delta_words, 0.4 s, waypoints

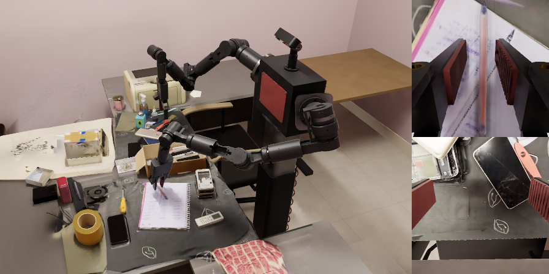R -238 1136 1884, -2 100 2, -35 -3 94, 86. L -231 1251 1415, -18 94 29, 85 0 53, 28. Camera 1282, 0 56 83, 100 0 0

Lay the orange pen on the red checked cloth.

R right 0 tipaway 0 L left 1 down 4 away 4 ccw 1 open 1
